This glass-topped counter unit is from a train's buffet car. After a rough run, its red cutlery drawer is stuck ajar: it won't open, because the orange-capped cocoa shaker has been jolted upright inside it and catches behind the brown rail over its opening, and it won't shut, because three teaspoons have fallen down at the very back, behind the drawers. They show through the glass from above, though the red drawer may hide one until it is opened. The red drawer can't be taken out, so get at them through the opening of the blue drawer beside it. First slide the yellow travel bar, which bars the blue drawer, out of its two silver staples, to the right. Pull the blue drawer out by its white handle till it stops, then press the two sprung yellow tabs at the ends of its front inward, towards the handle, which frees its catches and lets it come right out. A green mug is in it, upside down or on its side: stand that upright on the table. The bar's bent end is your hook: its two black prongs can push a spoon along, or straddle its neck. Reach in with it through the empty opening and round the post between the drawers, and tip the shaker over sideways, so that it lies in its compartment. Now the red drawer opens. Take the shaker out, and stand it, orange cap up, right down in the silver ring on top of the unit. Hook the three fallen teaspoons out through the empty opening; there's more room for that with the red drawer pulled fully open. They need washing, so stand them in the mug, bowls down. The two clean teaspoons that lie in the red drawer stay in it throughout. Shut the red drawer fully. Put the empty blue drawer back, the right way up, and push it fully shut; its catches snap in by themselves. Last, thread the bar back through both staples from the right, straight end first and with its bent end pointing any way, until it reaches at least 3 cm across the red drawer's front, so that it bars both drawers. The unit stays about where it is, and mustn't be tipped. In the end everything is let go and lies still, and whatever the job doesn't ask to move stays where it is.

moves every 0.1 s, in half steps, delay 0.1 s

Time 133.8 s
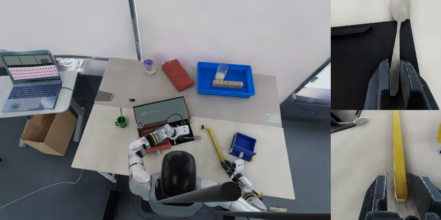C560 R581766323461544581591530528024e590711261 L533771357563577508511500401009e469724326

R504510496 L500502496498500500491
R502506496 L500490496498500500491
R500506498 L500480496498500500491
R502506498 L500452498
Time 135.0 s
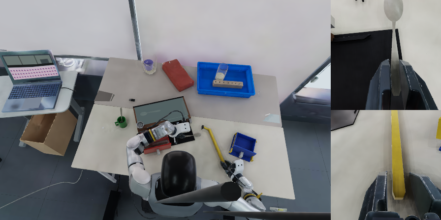C560 R582768323461545580591530527024e589712261 L532759355561579505511497401009e468718328

L507462510508500494491
L509462512508500496491
L509460512508500494491
L509464512506500496491
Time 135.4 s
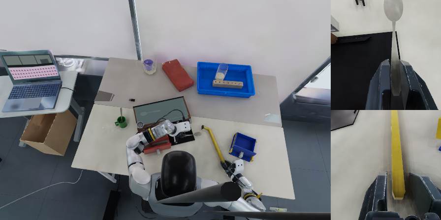C560 R582768323461545580591530527024e589712261 L532756355561579505511497401009e467717329

L509470510506500494491
L509476510506500496491
L509478510508500494491
L507478510508500496491
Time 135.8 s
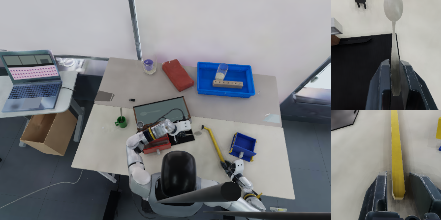C560 R582768323461545580591530527024e589712261 L532754355561579505512497401009e468716329

L509478510508502494491
L507484510506500496491
L504490508
L502494504
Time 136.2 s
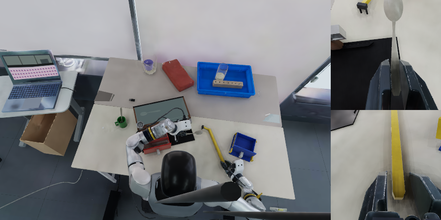C560 R582768323461545580591530527024e589712261 L533752356563578506511499401009e467715329

hold
hold
hold
hold
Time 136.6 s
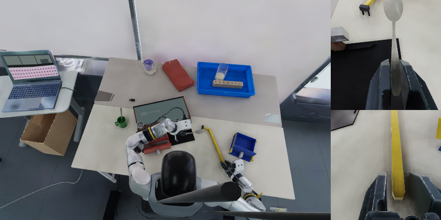C560 R582768323461545580591530527024e589712261 L533752357563577507511500401009e467715330

R500500500500500500476 L483484519513504509491
R500500500500500500476 L464468538525508517491
R500500500500500500489 L466476534521508517491
R500500500500500500489 L464480534523510519491
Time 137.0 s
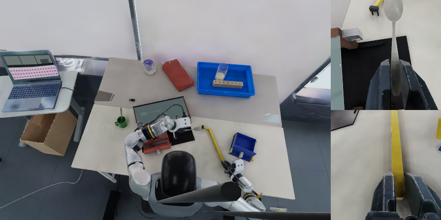C560 R582768323461545580591530527012e589712261 L530747361559579512509509401009e466711330

R500500500500500500489 L460474538527512520491
L464478536523508517491
R490472501502494498490 L458480537523508519491
R480446501502488496490 L452476541525510523491
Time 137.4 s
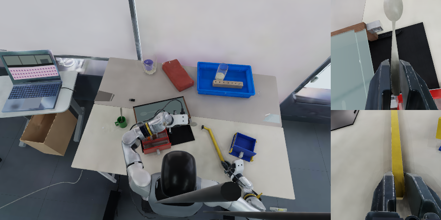C560 R582767322461546580591530527012e590710262 L524742367552583520500524403009e464704331

R480450503504488496490 L458480537521506519491
R465458516512480493490 L454486535519508523491
R451468515513470489490 L442484539522508527491
R434474506513458483490 L425478548528512534491
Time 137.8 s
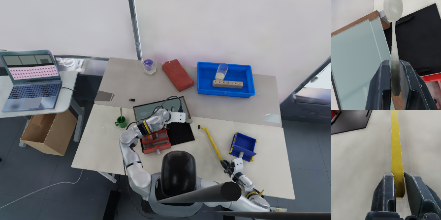C560 R576761322454547576589525539012e591704263 L516738373543585529490537408009e462699330

R432474504513456481490 L423484547526512537491
R430476502515456481490 L418488541524512539491
R428474504515456483490 L414488539522512541491
R436478506517466485490 L410488533521512543491
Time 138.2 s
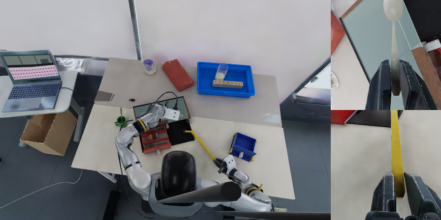C560 R567758322442548566580514559012e592701266 L505735380530587538476546414009e459695329

R444480507517476485490 L408488531517510543491
R464488506511488489490 L431492520510506531491
R490494509508508494490 L431492518508504532491
R515500511504528498490 L423490515508504534491
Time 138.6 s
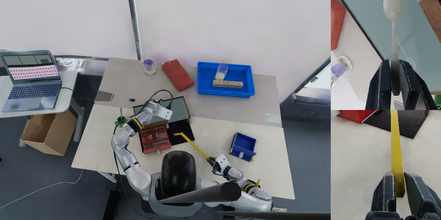C560 R559756323439548563573503568012e592700268 L492732384514588545458546422009e456691326

R517500511504526500490 L429490514506502530491
R506496526504524502490 L424492510504502532491
R498498540504524500490 L418490509504502536491
R494500534500520502490 L424492508504500532491
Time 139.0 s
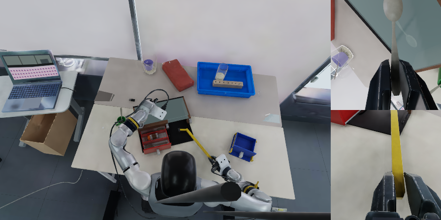C560 R561756326450547572582500557012e592701267 L481730386501588548449542425009e454690325

R478500541498508502490 L424494504502500532491
R463498552498498502490 L416496501500498536491
R463498548 L420496501500498532491
R462506542494494502490 L420500497498496532491
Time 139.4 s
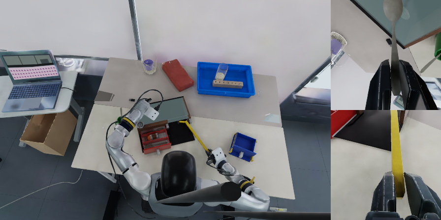C560 R557755335453546575584499554012e592706270 L469728386486586550441533426009e452688323

R459504547494494500490 L411502493498496534491
R459498547496492502490 L415500491498494532491
R477506519494496500490 L415502489496494534491
R492504502 L421504487494496534491
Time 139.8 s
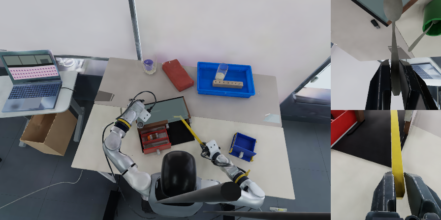C560 R551755344450547573582500557012e592713275 L455728385469582549436520426009e449688320

L419504487494494532491
R496494504 L443502491495494522491
R496492504 L451502493495494518491
R496492504 L451502493497494516491
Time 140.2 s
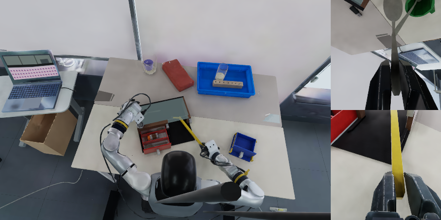C560 R551756343450548572582500557012e592714275 L447728384459578546434510425009e448687319

R496492504 L451502491497496516491
R498492504 L455502493497494514491
R498494504 L464504494497496512491
R498496502 L468504494497496512491
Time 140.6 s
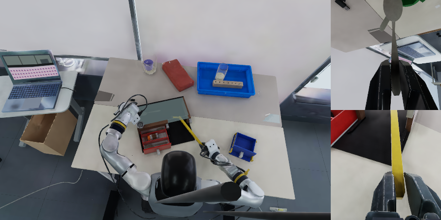C560 R551756344450548572583501557012e592714275 L441728383452576545434504425009e447687318

L468504494499496512491
L468504494499494510491
L470504494497494510491
L474506494496496508491
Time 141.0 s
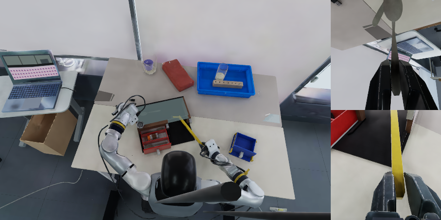C560 R551755344450547572582500557012e592714275 L438728382449573545434500424009e447687318

L476506495498496506491
L484504495498496504491
L486504497
L486504495498496504491
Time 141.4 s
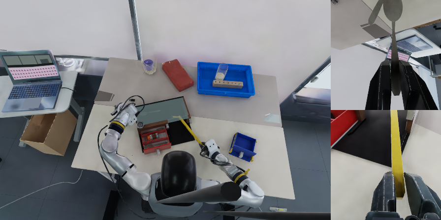C560 R551755344450547572582500557012e592714275 L437728382448573544434499424009e446688318

L486504497
L490504497
L492502498
L496500498
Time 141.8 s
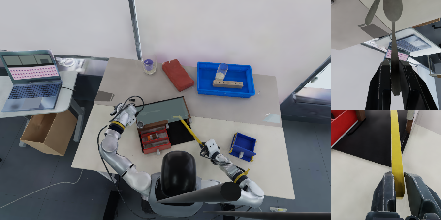C560 R551755344450547572582500557012e592714275 L436728382446572543435498424009e446688318

L496500500
hold
hold
hold
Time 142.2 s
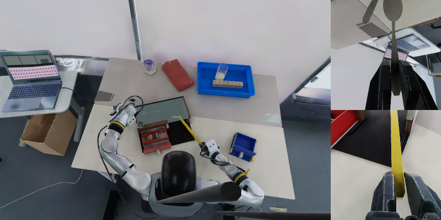C560 R551755344450547572582500557012e592714275 L435728382446572543436497423009e446688318

hold
L502518500
L500536500
R496500502 L502546502
R490502505 L504546504
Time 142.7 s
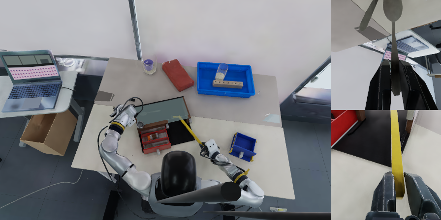C560 R550755344450547572582501557012e592714275 L434732381445572542436496423009e446689318

R478506507500498500490 L504546506
R469512510500498500490 L502546506
R459512514 L502528506
R453514519500496498490 L502508504
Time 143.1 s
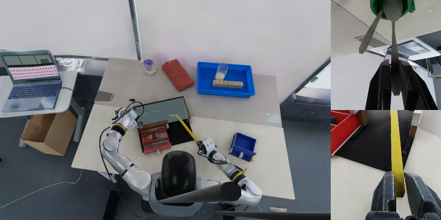C560 R546755346449545573582501557012e591718278 L435741381445573542436496423009e446693319

R455514523498494498490
R459516524496490496490
R468516532496488494490
R470516536496486494490
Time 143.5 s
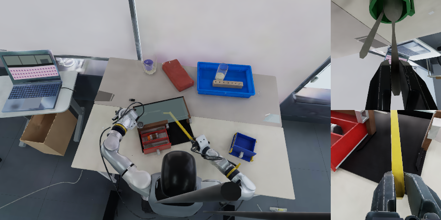C560 R537755352444544571579501561012e588724285 L435742381445572542436497423009e446693319

R472516542496484496490
R477516545496482496490
R479516545498482496490
R482516541498482496490
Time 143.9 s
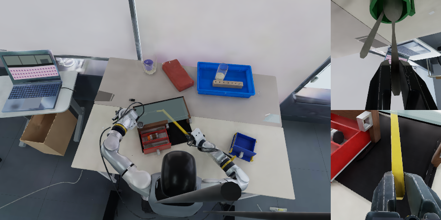C560 R531756360437544564572501570012e584727294 L435742382446572543436497423009e446693319

R490514529498488496490
R492508527500490496490
R491506525500492498490
R489502525502492498490
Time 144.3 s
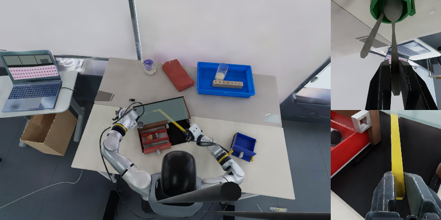C560 R529758364433546559567502574012e581728299 L435741382446572543436497423009e446693319

R495502518
R497502516502494498490
R495500516502494498490
R493498518502494498490
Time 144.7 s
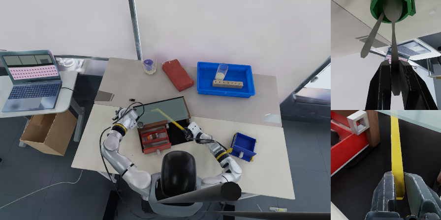C560 R528759367431546557564502577012e579728302 L435741382446572543436497423009e446693319

R493498518502494498490
R495500516
R497498512
R498496508
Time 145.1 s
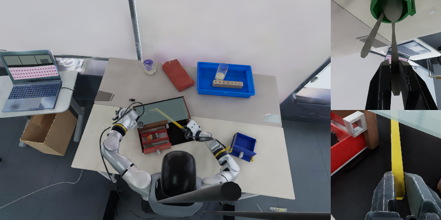C560 R527760369430546555562501578012e577729304 L435741382446572543436497423009e446693319

R498494506
R498494506
R498494506
R498494506
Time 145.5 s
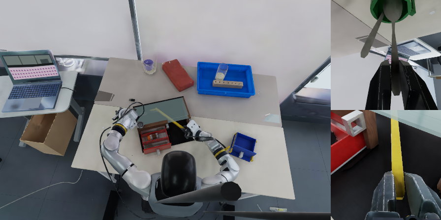C560 R527760369430546555562501578012e577729305 L435741382446572543436497423009e446693319

R498496504
R498496502
hold
hold
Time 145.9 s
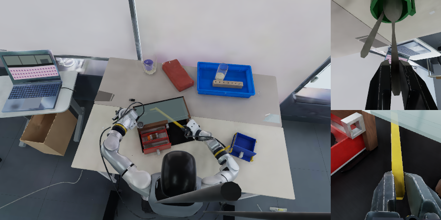C560 R527759370430546555562500579012e577728305 L435741382446572543436497423009e446693319

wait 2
R498502498 L500500500500500500515
R498504498498500500490 L500500500500500500515
R494508496498502498490 L500500500500500500512
R492514494496504498490
R490518495 L510480491
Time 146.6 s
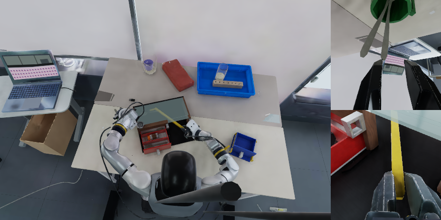C560 R526760370431547555562501578012e576729305 L435741382446572543436497423023e446693319

R492522492498504500490 L519460485
R498526494 L534458470493498488500
R506524496 L550468459486498475500
R514518497 L551494453480496463500
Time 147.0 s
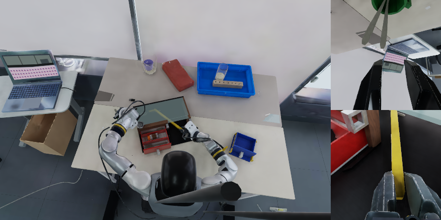C560 R525763369431547556563501577012e575730305 L438735379447574542437498422023e445690317

R522514493 L551512453476498459500
R529510490 L551524455475498457500
R536506492 L553526455475498455500
R537504490498504498490 L553526455475496455500
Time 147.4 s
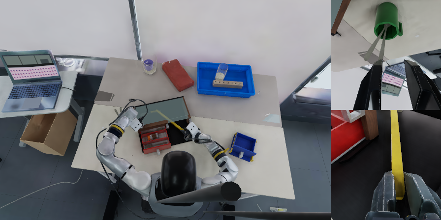C560 R528764368432547556563501577012e577730303 L446737370467590529440503420023e443689314

R535504488 L556524457475494455500
R535504482498506498490 L556524457477494455500
R533506478496508500490 L558524457477492453500
R531504474496512500490 L562522456479492453500
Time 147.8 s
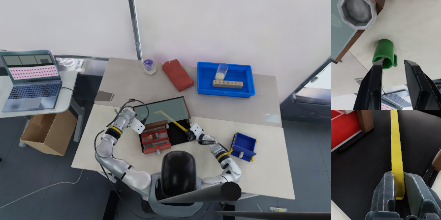C560 R533764366433547557565500576012e579729300 L454741363486598517444506417023e442690313

R530504472496514500490 L564520458479492453500
R528504470498516500490 L562516460481490453500
R526504470498516500490 L562512462481490453500
R524502471498518500490 L562506466481488453500
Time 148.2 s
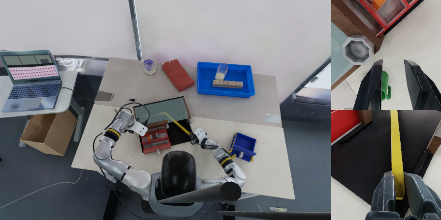C560 R538765360438548562571500571012e583728293 L464745355514599503453510412023e440691311

R524502469498518498490 L562500468481486453500
R522502467498520498490 L558492473483484455500e495498490
R518502465498520500490 L557488475483484455500
R516502465496522500490 L554490473481484455500
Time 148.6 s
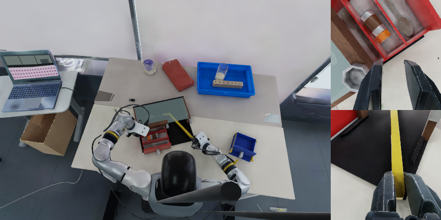C560 R540765356444548567577500564012e586727288 L472744351535594498463512408023e439692309

R514502465496524500490 L554490473481482453500
R512504465496524498490 L549488479483480455500
R510504463496524498490 L545488483483480455500
R508504465494524498490 L542490492485480457500
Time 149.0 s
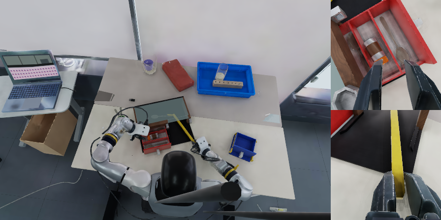C560 R542765350453548574585500553012e587726282 L480743347557582495477510403023e438693308

R506504466494526496490 L538490496485478457500
R504506468492524496490 L536492500485476457500
R504508468492524498490 L532492502485474457500
R502510468492522500490 L530492504487474455500
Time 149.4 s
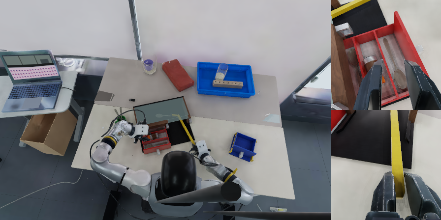C560 R543764346465550579592500540012e587727278 L486742346575566497492505400023e437695307

R500512468492522498490 L530492504489474455500
R498512464494518498490 L522492503494484468500
R496512458492514500490 L514492503497492484500
R495512452494510498490 L508494502500498492500
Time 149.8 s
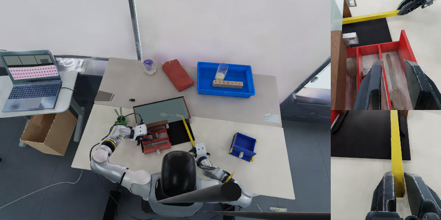C560 R542764342476551583596501527012e586728275 L490742347586550505506501400023e436697306

R495512452494508498490e492504464 L506496498
R497512450494506498490 L506496498
R501512454494504498490 L506498498
R505510456494502496490
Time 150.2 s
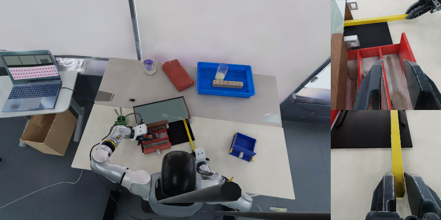C560 R542764336480551583597502523012e585728270 L490741347587549506506500400023e436698306

R509510455
R511510455
R512510457
R512508459
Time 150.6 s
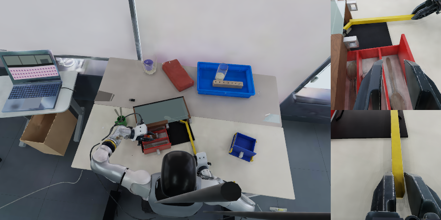C560 R544764331482552583598500521012e586725266 L491741347588548505506500400023e436698306

R514508459
R514508457
R511508455
R513508453
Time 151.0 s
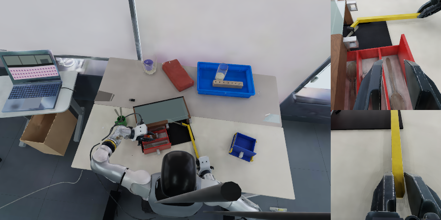C560 R547764325482552583598500521012e587719262 L491741347588548505506500400023e436698306

R513508451494498500490
R519508451494494500490
R523508455494490500490
R532508460494486500490
